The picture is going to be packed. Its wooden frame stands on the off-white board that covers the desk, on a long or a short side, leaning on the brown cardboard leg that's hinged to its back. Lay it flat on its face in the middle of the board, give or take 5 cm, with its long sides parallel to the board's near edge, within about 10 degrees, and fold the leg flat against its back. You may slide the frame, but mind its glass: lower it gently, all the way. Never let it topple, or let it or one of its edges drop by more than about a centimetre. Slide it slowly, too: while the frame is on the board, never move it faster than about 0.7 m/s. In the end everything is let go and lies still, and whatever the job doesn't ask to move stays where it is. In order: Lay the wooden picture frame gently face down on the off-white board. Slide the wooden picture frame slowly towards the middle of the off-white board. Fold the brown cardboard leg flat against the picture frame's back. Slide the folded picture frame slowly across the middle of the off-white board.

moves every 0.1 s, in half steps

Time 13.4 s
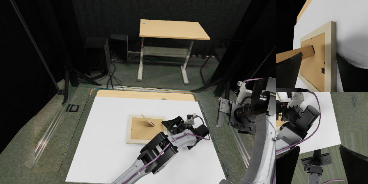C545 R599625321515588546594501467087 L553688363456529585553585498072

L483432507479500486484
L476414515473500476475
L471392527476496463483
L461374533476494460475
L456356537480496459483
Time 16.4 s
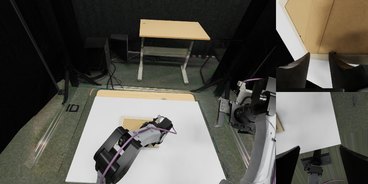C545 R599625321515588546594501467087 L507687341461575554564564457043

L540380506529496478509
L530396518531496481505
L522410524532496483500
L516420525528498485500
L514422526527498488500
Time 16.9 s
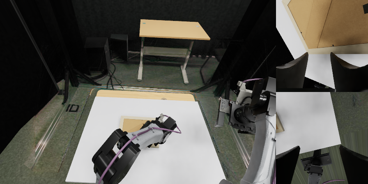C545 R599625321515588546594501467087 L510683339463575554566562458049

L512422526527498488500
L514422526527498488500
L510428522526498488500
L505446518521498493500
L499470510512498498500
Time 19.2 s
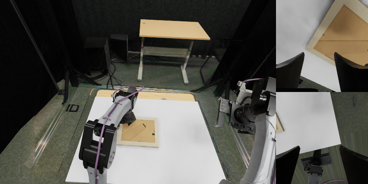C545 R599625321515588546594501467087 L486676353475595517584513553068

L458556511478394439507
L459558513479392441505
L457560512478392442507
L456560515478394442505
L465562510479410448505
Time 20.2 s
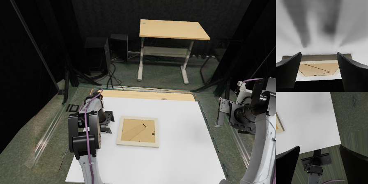C545 R599625321515588546594501467087 L468693361512599502506498600079

L541542471483496486500
L547534473486498487500
L551534472487498489500
L551532472485498490500
L559526475485498490500
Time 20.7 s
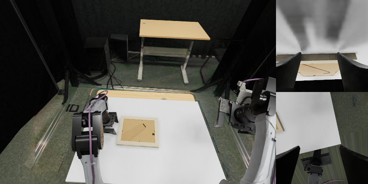C545 R599625321515588546594501467087 L475695361513599501506499600079

L566522478487498489500
L578520481488498491500
L591518483488498491500
L585520484488498491500
L572518486488496491500
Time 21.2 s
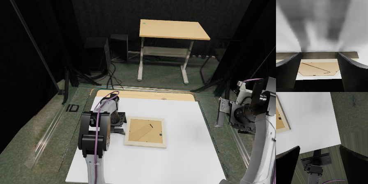C545 R599625321515588546594501467087 L489695361513599499507500600079

L543518488490496490500
L527518490491496491500
L518516491491496491500
L516516491491498491500
L509498491491500491500
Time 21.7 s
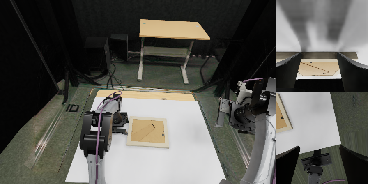C545 R599625321515588546594501467087 L491695361513599499505500600079

L501480490491500491500
L489448492493500490500
L479424495495500491500
L474422503501502493500
L473428505505502493500
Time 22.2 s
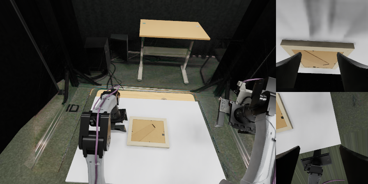C545 R599625321515588546594501467087 L490686360515599494504505600079

L482452501504502495500
L489470497503502494500
L494482494502504495500
L493484492
L494484494
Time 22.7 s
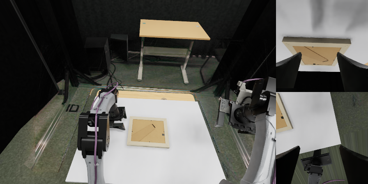C545 R599625321515588546594501467087 L488682361515599495505504600079

L494484494
L495486498
L497488499
L499494498
hold
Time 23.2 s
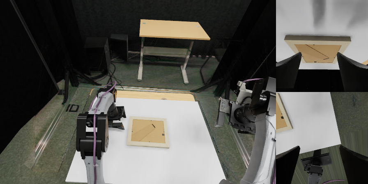C545 R599625321515588546594501467087 L488680360517598496506503600080

hold
hold
hold
hold
hold
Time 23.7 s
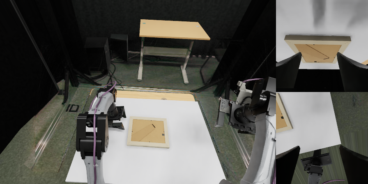C545 R599625321515588546594501467087 L488680360517598496506503600080

hold
hold
hold
hold
hold
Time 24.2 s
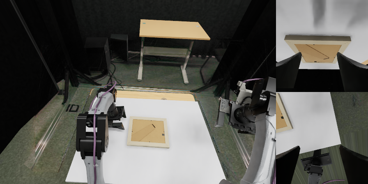C545 R599625321515588546594501467087 L487680360517598496506503600080

hold
hold
hold
hold
hold
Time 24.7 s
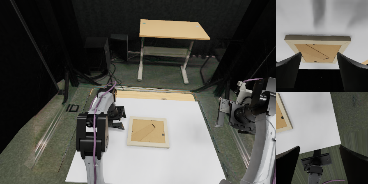C545 R599625321515588546594501467087 L487680360517598496506503600080

done
